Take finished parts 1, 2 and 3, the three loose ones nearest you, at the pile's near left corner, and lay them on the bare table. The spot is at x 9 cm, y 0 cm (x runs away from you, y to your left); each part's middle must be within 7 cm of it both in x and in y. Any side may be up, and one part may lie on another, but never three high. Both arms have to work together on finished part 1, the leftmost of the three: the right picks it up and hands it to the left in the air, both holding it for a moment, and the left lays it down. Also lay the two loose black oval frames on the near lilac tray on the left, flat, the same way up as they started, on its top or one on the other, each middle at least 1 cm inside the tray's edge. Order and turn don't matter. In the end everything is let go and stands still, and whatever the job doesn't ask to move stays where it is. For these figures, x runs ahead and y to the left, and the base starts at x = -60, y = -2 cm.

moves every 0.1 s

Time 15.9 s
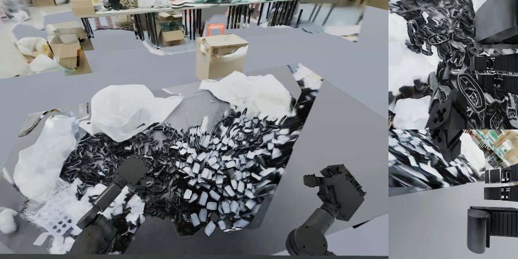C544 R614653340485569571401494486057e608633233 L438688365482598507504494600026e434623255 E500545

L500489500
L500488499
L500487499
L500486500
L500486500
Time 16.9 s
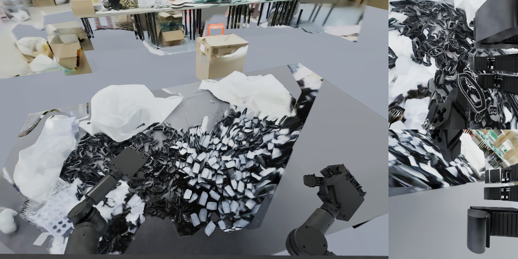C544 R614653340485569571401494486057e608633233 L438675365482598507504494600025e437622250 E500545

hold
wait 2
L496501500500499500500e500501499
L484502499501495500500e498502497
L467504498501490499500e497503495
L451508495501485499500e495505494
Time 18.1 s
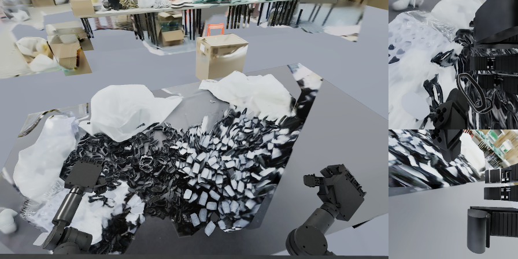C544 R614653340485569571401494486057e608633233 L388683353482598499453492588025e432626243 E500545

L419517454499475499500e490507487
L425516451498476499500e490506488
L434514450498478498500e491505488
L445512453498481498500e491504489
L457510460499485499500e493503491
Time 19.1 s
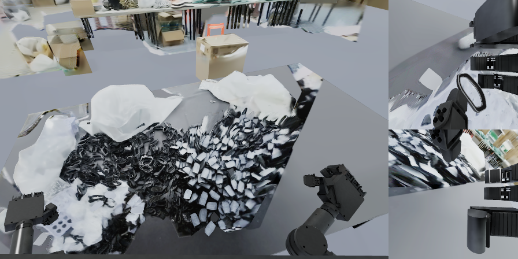C544 R614653340485569571401494486057e608633233 L346693321488598487417497556025e426629236 E500545

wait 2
L499505501
L498511501501500500500
L498512501
L499509501
L500506501
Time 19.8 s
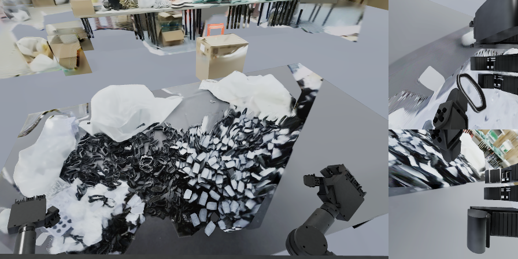C544 R614653340485569571401494486057e608633233 L345698321488598487417497556025e425630238 E500545

L500504501e502499509
L500501500500500500522e504499507
L501498500500500501522
L500492500500500500511
L500487500500500500506
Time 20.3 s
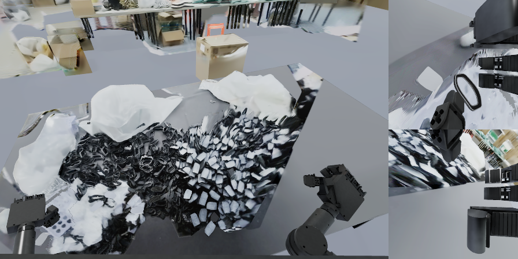C544 R614653340485569571401494486057e608633233 L345695322487599488417496556041e426629240 E500545

L500491500
L501492499500500500533
L500488500500500500532
L500487499499500500514
L500487499
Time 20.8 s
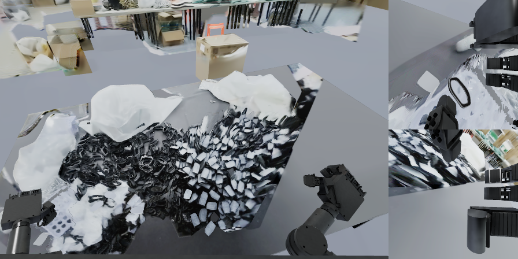C544 R614653340485569571401494486058e608633233 L345689322487598488417496556072e427629237 E500545

L500487499
L500488500
L500495499
hold
hold
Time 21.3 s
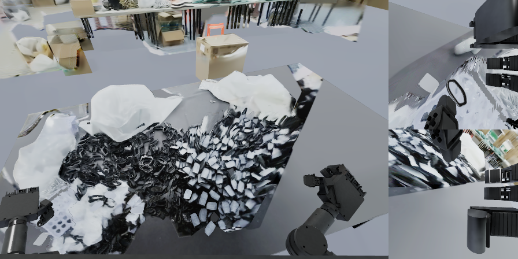C544 R614653340485569571401494486058e608633233 L345685322487598488417496556072e426629234 E500545

hold
L506499512502503499500e498501502
L524497541504511498500e488504506
L547495571506522498500e476507510
L569492587507531498500e465509516
L583493583505536499500e457508520
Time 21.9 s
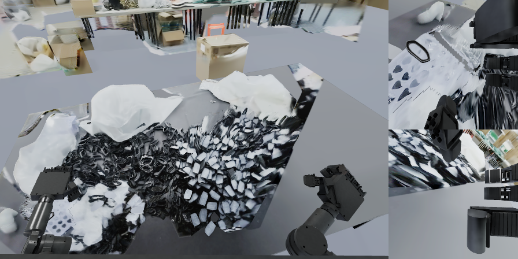C544 R614653340485569571401494486058e608633233 L369684351490599500442494581073e416631239 E500545

L586499566501538501500e452505522
L576508542497536504500e451501522
L558515519494531506500e455498520
L537517505494524506500e465496516
L517513499496514505500e478496510
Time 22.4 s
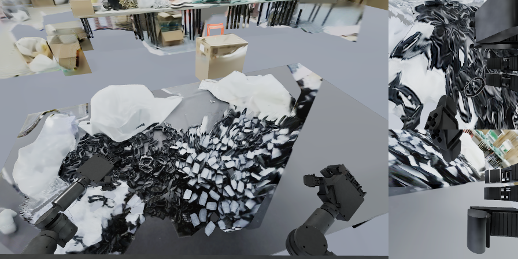C544 R614653340485569571401494486058e608633233 L401690365484599500494499600073e395632248 E500545

L505505499498505503500e491498504
hold
hold
hold
hold
L499500506
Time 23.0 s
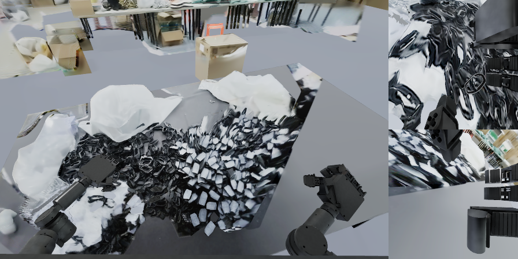C544 R614653340485569571401494486058e608633233 L402691365483599499496500600073e393631250 E500545

L498499512501499499500
L498498515
L499498515
L499498515500499500500
L499498515
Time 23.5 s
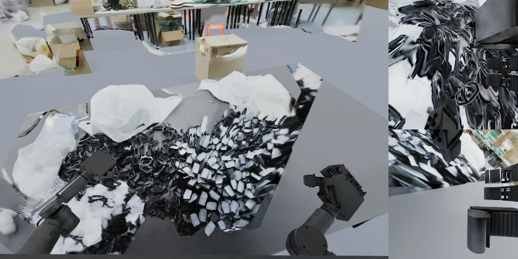C544 R614653340485569571401494486058e608633233 L400691373483599499495500600073e394630257 E500545

L499499509
L500505503
L501511500
L501512500
L501511501
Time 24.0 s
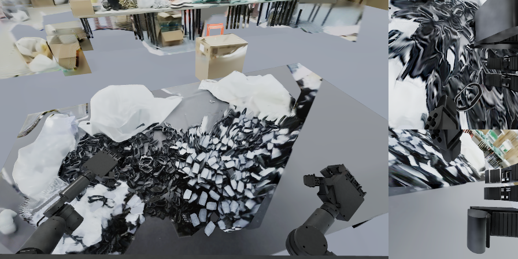C544 R614653340485569571401494486058e608633233 L400695374482598499495500600073e396628262 E500545

L501508501
L501505501
L500504500500499500494
L500504500500499500494
L500504500500500500493
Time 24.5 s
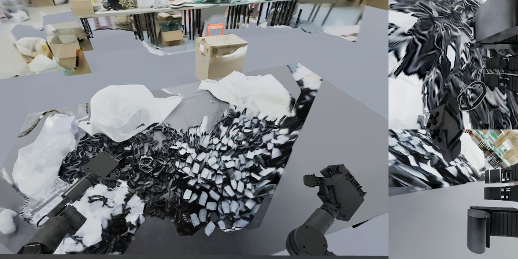C544 R614653340485569571401494486058e608633233 L400697374483599500494499600065e397627264 E500545

L500504500
L500504500500500500488
L500503500500500500493
hold
L500501500500500500506
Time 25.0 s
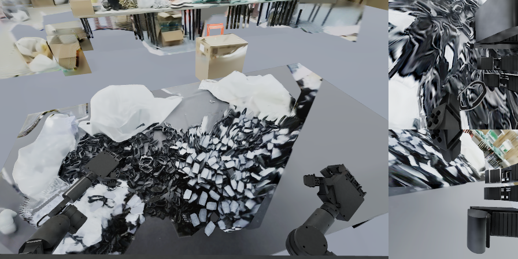C544 R614653340485569571401494486058e608633233 L400698375483599501495498600053e398627266 E500545

L500495500
L500489499500500500506
L500493498500500500507
L499493499
L500489500
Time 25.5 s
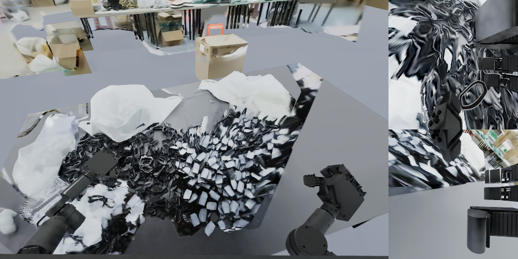C544 R614653340485569571401494486058e608633233 L401694375484599501494498600053e397628262 E500545

L500487500
L499487499
L499487499
L499487499
L499491500
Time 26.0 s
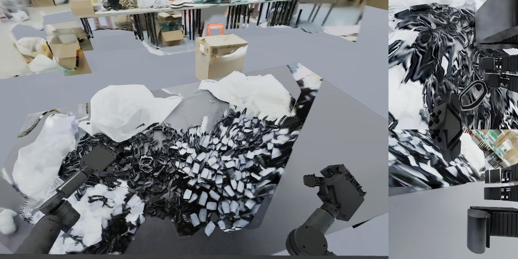C544 R614653340485569571401494486058e608633233 L401686375484599501494498600053e394629258 E500545

L499496500
hold
hold
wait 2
L498500498e499500499
L491498495501499498500e500502495
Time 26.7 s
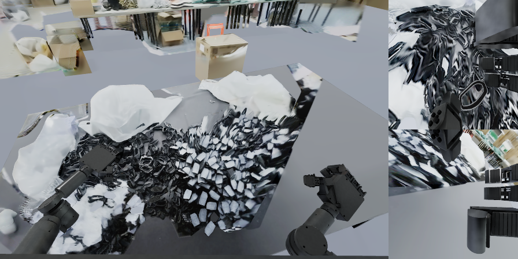C544 R614653340485569571401494486058e608633233 L400686374484599501494498600053e393630256 E500545

L480496489502499497500e500504490
L470495481503498497500e500505485
L461495473503498498500e500506481
L455496465502498498500e499506479
L452498457e498506477
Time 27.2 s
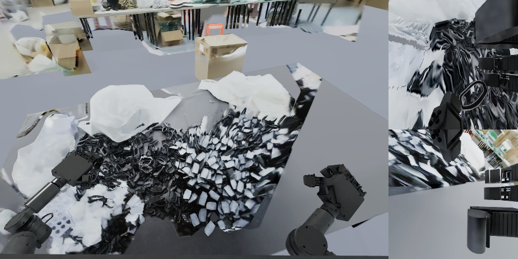C544 R614653340485569571401494486058e608633233 L380683361489599505490494599053e393632248 E500545

L451499450500499502500e498505475
L453499446498499503500e498504474
L459500446496499503500e498503476
L467501451496500504500e498502479
L476501461497500503500e498501484
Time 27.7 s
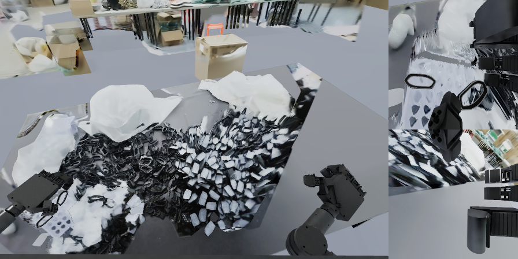C544 R614653340485569571401494486058e608633233 L358682336484599500489498599053e391634237 E500545

L486500476e499500490
L495500490e500500496
L500500498
hold
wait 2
L500506500499500501500
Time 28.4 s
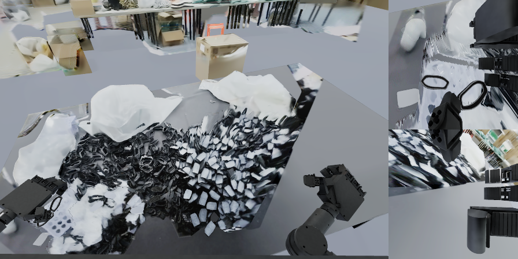C544 R614653340485569571401494486058e608633233 L356683331483599499489499599053e391634235 E500545

L500512501
L500514501
L500514501
L501510501
L500509501
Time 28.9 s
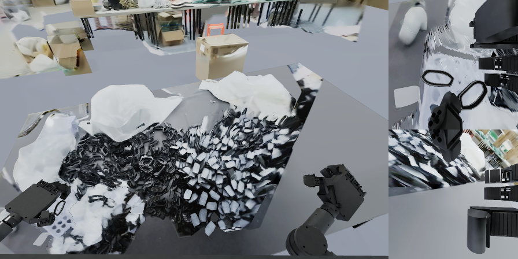C544 R614653340485569571401494486058e608633233 L356690331482598498489500599053e391634237 E500545

L500512500
L500511500
L500509500
L500508501
L500506501
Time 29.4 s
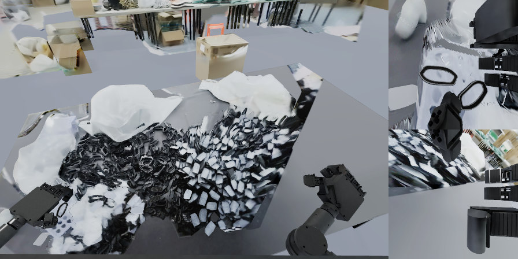C544 R614653340485569571401494486058e608633233 L356695331482598498489500599053e390634239 E500545

L500504500
L500500500499500500521
L500497500499500500521
L500492500500501500511
L500488500500500500505
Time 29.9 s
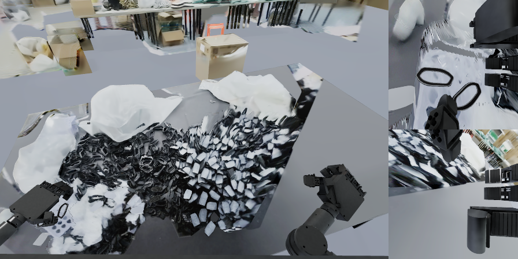C544 R614653340485569571401494486058e608633233 L357693332483598498490500599069e390634239 E500545

L500491500
L500491500500500500490
L500488500500500500489
L499486500
L500486500
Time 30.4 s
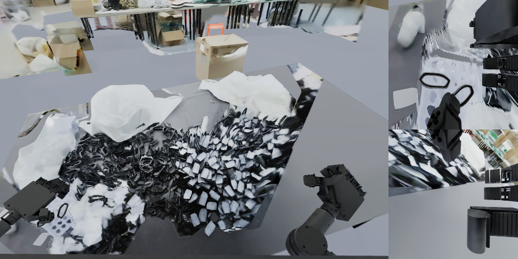C544 R614653340485569571401494486058e608633233 L357686332483598498490500599057e391634236 E500545

L500486500
L500487500
L499489500
L499488500
L500487500
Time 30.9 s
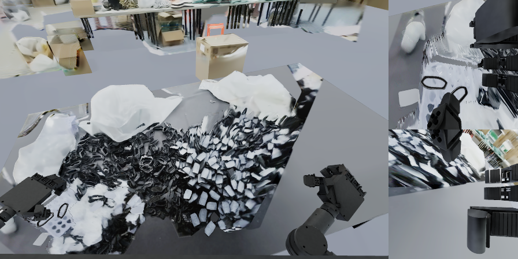C544 R614653340485569571401494486058e608633233 L357679332483598498490500599058e391634234 E500545

L500486500e494499491
L499486500e493499490
L499486500
L500486500
L500486500
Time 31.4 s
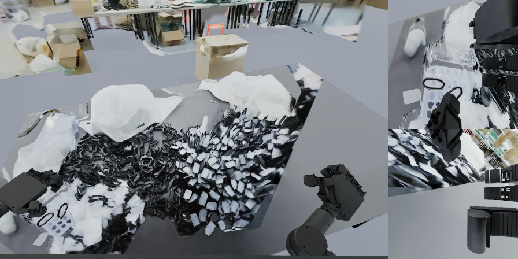C544 R614653340485569571401494486058e608633233 L357672332483599498489500599058e389633231 E500545

L499491500
L499497500
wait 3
B501500506
B501501512
B502502517
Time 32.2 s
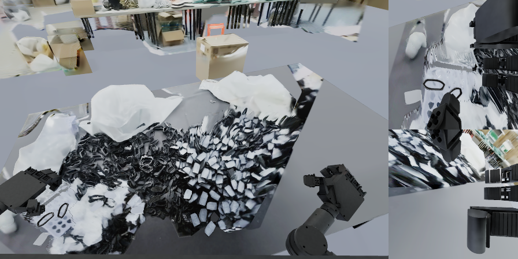C544 R613653340485569571401494485058e608633234 L356670331483598498489500599058e389633230 E500545

B502502518
B502503520
B502503520
B502503521
B502503521
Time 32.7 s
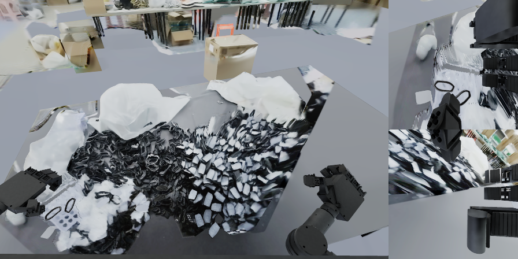C544 R613653340485569571401494485058e608633234 L356670331483598498489500599058e389633230 E500545

B502503521
B502503521
B502503521
B502503521
B502503521
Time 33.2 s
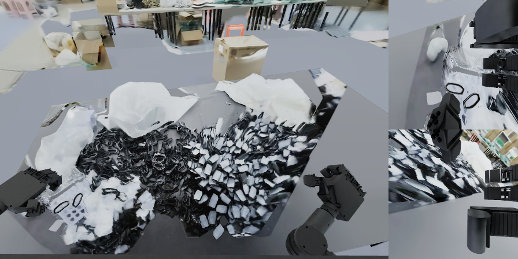C545 R613655342485569571401494485058e609635236 L357672331483598498488500599058e390635230 E500545

B501503521
B501503521
B502503521
B502503521
B502503521
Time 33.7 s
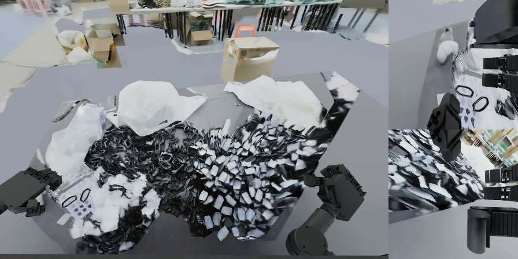C544 R612650344485569571401494485058e608630237 L355668333483598498488500599058e388630232 E500545

B502503521
B502503521
B502503521
B502503521
B502502521
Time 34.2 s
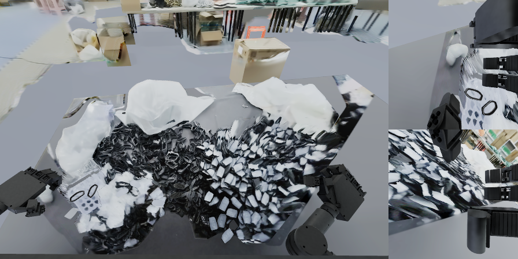C544 R613652342485569571401494485058e609633236 L356670331483598498488500599058e389633230 E500545

B502502521
B502503521
B502503521
B502503521
B502503521
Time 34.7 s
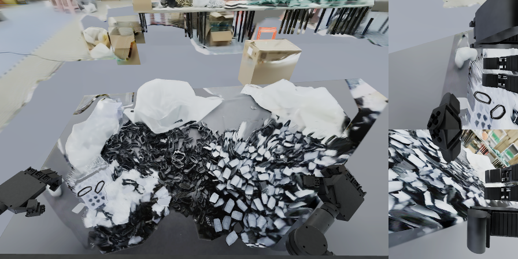C544 R613652342485569571401494485058e609633236 L356670331483598498488500599058e389633230 E500545

B502503521
B502503521
B502503521
B502503521
B502503521
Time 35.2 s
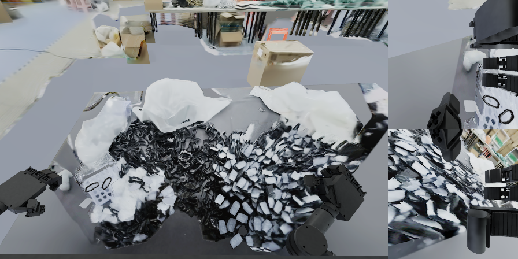C545 R610652336486569571401494486058e604632230 L353670329483598498490500599058e384632228 E500545

B502503521
B502503521
B502502521
B502502515
B501501510
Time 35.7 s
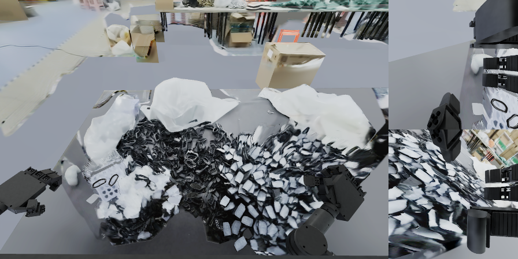C545 R610652336486569571401494486058e604632230 L353670329483598498490500599058e384632228 E500545

B501501506
hold
hold
hold
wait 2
R498501500499498499500e501500499
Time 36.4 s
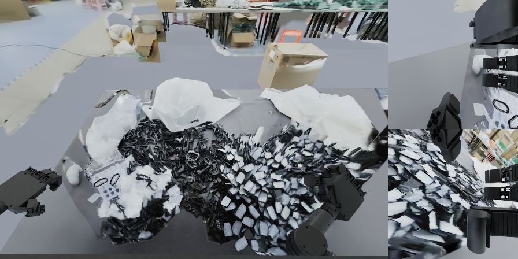C545 R610652336486569571401494486058e604632229 L353670330483598498490500600058e384632228 E500545

R491505502497495497500e500500497
R481511503493491495500e498500495
R472516503490487492500e498500492
R464521502488483490500e497500489
R457524499487480487500e497500487
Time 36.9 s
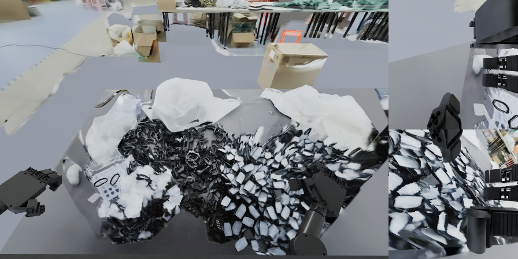C545 R596660337482582555407503464058e603632225 L353670330483598498490500600058e384632228 E500545

R450528495486478485500e496499486
R445531490485476484500e496499485
R443532484486473483500e496498483
R442533477487472483500e497498482
R442533471488472482500e496497483
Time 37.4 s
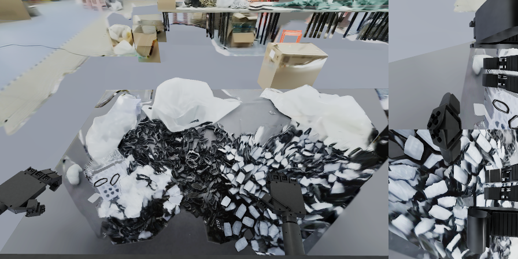C545 R567676330492597524438514423058e601631217 L353670330483598498490500600058e384632228 E500545

R443531467490472482500e496497483
R446528464492472484500e496497484
R451525462493473486500e497496485
R457522463495476487500e497497486
R464518466496479489500e497497489
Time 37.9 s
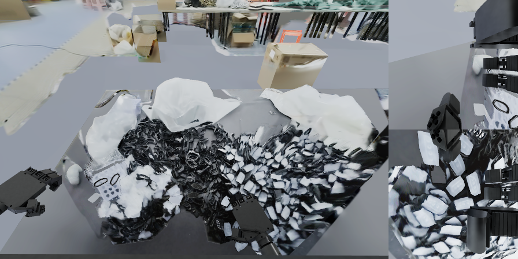C545 R541689311512599512485514402058e599630209 L353670330483598498490500600058e384632228 E500545

R471513470497483492500e498497490
R479509477498487495500e498498493
R488506487499492497500e499499496
R495502495e499500499
hold
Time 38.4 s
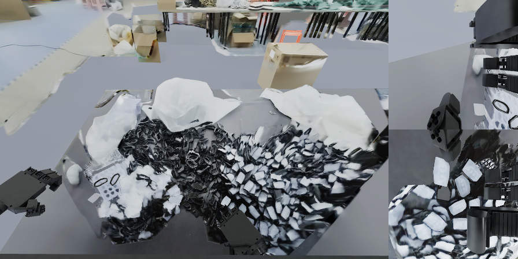C545 R533693303517598512502511401058e599629207 L353670330483598498490500600058e384632228 E500545

hold
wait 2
R501501506
R502502512
R501502515
R501502514
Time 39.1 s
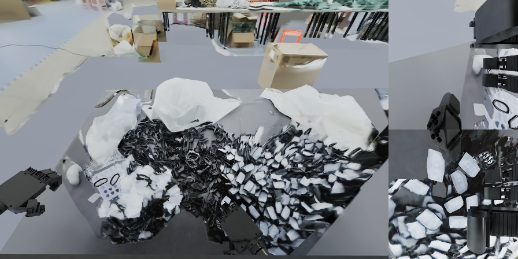C545 R534693308517598512503512401058e598630209 L353670330483598498490500600058e384632228 E500545

R501502514
R501502510
R500506505
R500511501
R501512501
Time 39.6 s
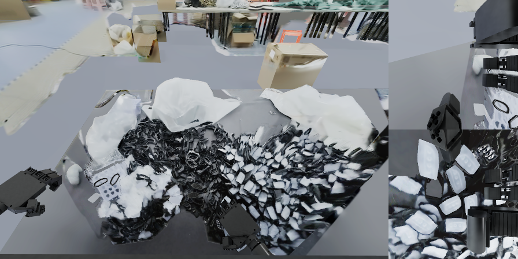C545 R534697311516598511502511401058e599631215 L353670330483598498490500600058e384632228 E500545

R501512500
R500509500
R500506501
R500504501
R501504500
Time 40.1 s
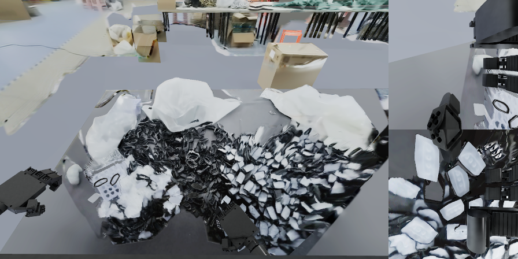C545 R534701311517598512503512401058e600632218 L353670330483598498490500600058e384632228 E500545

R500504500501500500493
R500504500501500500493
R500504500500499499489
R500503500500499499491
hold
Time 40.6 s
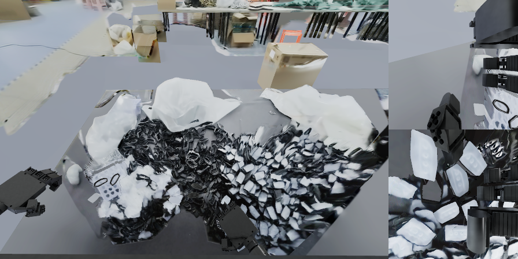C545 R534702312517598514503513401043e600632220 L353670330483598498490500600058e384632228 E500545

R500501499500500500505
R500495500
R501489500
R500486499
R499486499
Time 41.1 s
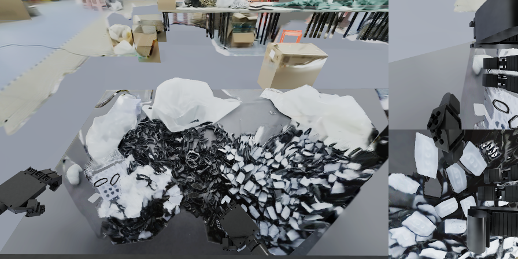C545 R534698312518597513504513401044e600632216 L353670330483598498490500600058e384632228 E500545

R499486499
R500487499
R499487499
R499486499
R499490499
